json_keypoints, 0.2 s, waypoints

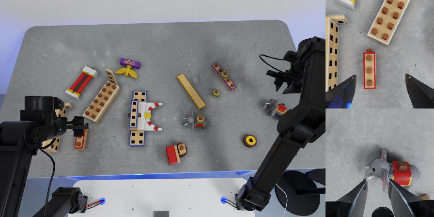R 401 -485 117, -3 -2 -100, -46 -89 4, 23. L 240 298 197, 42 -1 -91, -2 -100 0, 61. Camera 5 -8 847, 41 0 -91, -1 -100 0
{"right": {"points": [404.9, -481.6, 236.5, 411.1, -465.4, 115.8, 391.1, -503.7, 117.4]}, "left": {"points": [189.5, 299.2, 305.5, 239.5, 257.8, 196.8, 241.3, 338.6, 196.9]}}

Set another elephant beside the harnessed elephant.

{"right": {"points": [400.5, -499.6, 228.8, 403.2, -478.3, 108.9, 383.5, -515.4, 109.2]}, "left": {"points": [189.5, 299.2, 305.2, 239.5, 257.5, 196.6, 241.3, 338.9, 196.6]}}
